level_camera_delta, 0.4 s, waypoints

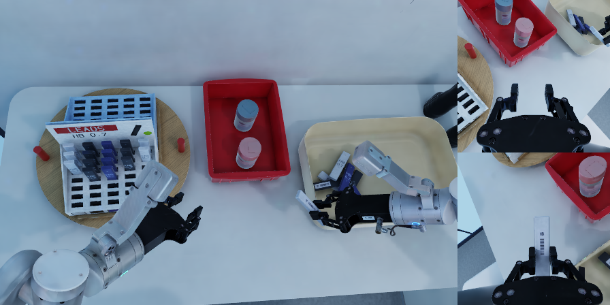R 245 711 161, -74 67 11, 41 31 86, 19. L -11 652 148, 56 62 55, 79 -19 -59, 35. Camera 868, 9 93 36, 100 -10 0

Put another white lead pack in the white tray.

R455501486507479516487 L549502490505527491501
